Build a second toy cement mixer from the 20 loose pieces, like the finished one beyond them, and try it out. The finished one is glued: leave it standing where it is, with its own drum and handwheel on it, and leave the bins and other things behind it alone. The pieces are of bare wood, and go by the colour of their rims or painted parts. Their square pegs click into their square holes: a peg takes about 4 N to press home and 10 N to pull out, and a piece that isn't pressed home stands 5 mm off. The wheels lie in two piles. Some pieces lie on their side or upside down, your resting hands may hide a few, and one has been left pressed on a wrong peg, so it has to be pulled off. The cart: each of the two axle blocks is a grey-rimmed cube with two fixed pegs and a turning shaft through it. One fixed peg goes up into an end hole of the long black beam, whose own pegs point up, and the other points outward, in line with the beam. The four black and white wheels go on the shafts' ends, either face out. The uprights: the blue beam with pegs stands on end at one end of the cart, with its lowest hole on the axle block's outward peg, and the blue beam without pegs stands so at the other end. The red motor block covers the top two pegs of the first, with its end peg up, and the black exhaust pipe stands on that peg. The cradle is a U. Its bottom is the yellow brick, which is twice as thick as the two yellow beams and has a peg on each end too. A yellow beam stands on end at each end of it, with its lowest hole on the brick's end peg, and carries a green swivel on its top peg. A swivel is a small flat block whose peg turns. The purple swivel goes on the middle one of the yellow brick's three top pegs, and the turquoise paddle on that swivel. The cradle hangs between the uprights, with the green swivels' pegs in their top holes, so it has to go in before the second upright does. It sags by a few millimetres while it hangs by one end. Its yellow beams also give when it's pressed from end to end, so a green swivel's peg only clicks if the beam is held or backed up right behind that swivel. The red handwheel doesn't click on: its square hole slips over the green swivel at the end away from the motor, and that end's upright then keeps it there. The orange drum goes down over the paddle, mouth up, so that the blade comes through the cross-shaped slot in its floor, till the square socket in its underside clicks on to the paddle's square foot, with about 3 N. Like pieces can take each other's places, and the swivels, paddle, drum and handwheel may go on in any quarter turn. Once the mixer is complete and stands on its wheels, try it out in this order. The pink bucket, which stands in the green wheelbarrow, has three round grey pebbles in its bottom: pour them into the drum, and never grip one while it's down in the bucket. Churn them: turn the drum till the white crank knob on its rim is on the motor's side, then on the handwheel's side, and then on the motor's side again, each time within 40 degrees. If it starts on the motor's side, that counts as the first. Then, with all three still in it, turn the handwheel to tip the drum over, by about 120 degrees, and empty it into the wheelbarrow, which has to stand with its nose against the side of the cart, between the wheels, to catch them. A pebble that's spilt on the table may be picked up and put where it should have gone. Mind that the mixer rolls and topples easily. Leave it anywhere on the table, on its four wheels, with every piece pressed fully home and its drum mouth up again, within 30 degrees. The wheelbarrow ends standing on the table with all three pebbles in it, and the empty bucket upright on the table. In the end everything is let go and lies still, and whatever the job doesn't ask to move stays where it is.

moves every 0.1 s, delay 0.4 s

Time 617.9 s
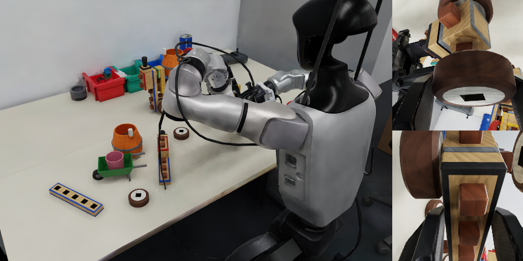C535 R526623456415530456470405493031e608608464 L522614450525583551407535489051e493575387

L502497502
L502497501
L502497501
L502497501
L502497501
L502497501
L502498501
L501498501
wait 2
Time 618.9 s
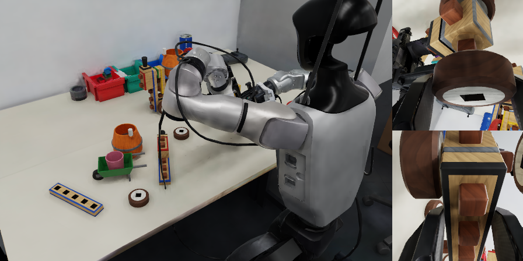C535 R526623456415530456470405493031e608608464 L523614450525582551407535490051e493575387

hold
L502505501501498501490
L504510502502495501490
L504511502502496501490
L502508502502497501490
L500507501
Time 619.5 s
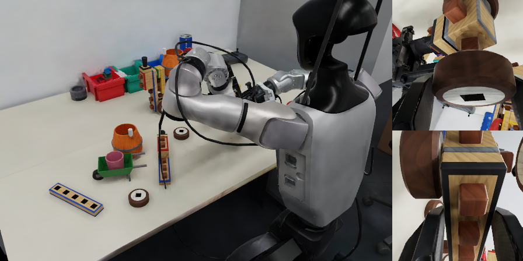C535 R526623456415530456470405493031e608608464 L523613450525582552407536489051e493576387

L500508500
L499506499
L499505499
L500504498
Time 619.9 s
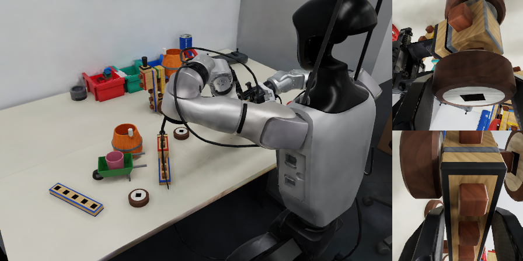C535 R526623456415530456470405493031e608608464 L525616451523581554408536487051e493577387

L499504498
L500504498
L499504498
L499504498
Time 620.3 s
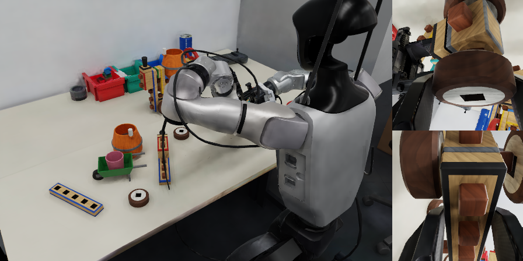C535 R526624456416531456470405492031e608608464 L525617451523580555408536486051e493577386

L499504498
L500504498
L499504498
L500504498
L500504498
L500504498
L500504498
L500504498
L500504498
L500504498
L500503498
L500503498
L500503498
L498498498
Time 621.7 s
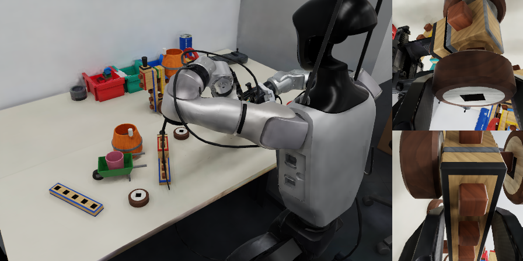C535 R526624456416531456469405492031e608608464 L525617451523580556408536486051e493577386

L496494498
L495493496498501500490
L494493496
R500502501 L496495497
R500503501 L498496499
R501504501 L501498500
R501504501 L501499501
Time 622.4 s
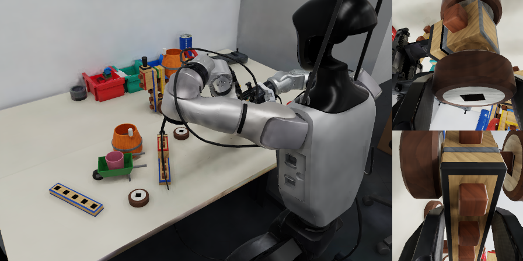C535 R526623456415529456471405493031e608608464 L524616450523581554407535487051e493577386

R501504502 L502501501
R501504501 L502502501
R501504501 L502502501
R501503501
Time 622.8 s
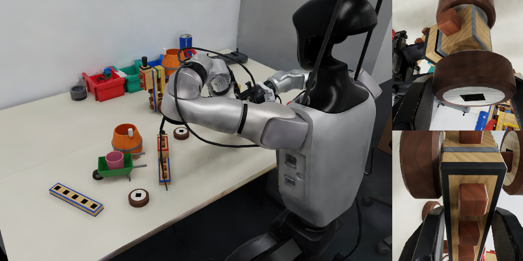C535 R526622456415528455472404493031e608608464 L523616450523582553407535486051e493577386

R501503501
R501503501
R501503501
R500503501
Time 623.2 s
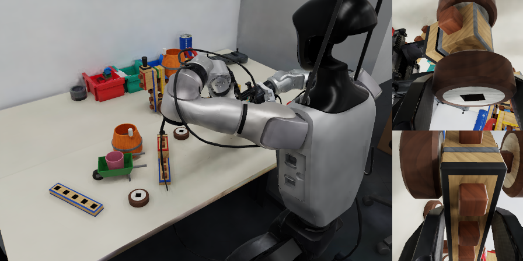C535 R526623456415529456471405493031e608608464 L523616450523581554408535486051e493577386

R500503501
R500502501
R500502501
R500502501
R500502501
R500502501
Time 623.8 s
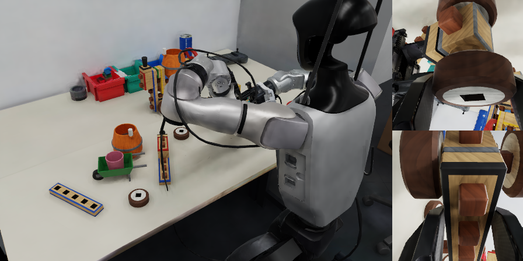C535 R526623456415530456471405493031e608608464 L523617450523581554408535486051e493577386

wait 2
L499495500
L498491500
L500491500
L500492502
R501502500 L500495503
R501502500 L500497504
R501502500 L501499504
R501502500 L501501504
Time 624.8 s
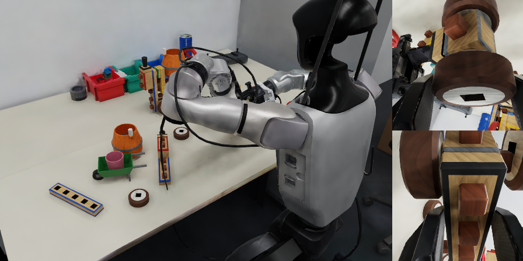C535 R526623456415529456471405493031e608608464 L524616449524582552407535487051e493576386

R501502499 L500500504
L500499504
L498498503
L498498503
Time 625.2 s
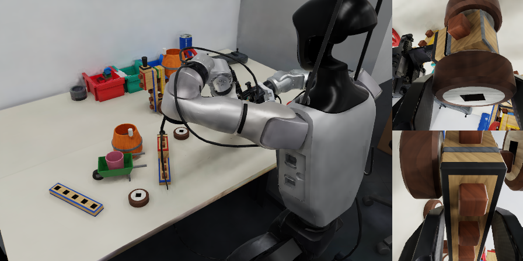C535 R526623456415530456470405493031e608608464 L525616449523582553407535487051e493577386

L498498501
L498498500
L499498501
L500498501
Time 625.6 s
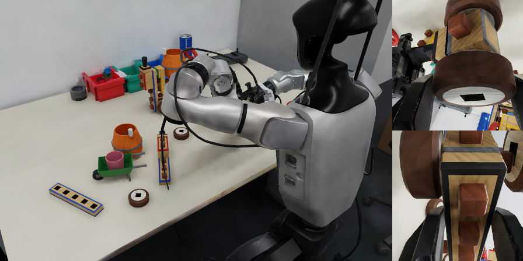C535 R526624456415530456470405493031e608608464 L525617450523582553407535487051e493577386

L499498502
L498498503
L498498503
L498498502
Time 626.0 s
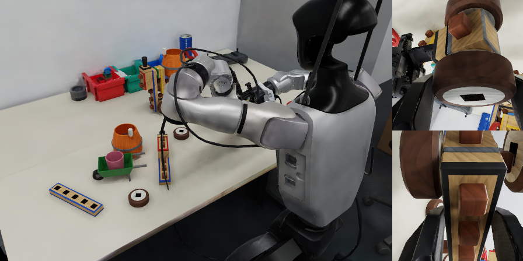C535 R526624456415530456470405493031e608608464 L525617450524582553407535487051e493577386

L498498502
L498498502
L498498502
L498498503
L498498502
L498498502
L499498502
L499498502
L498498502
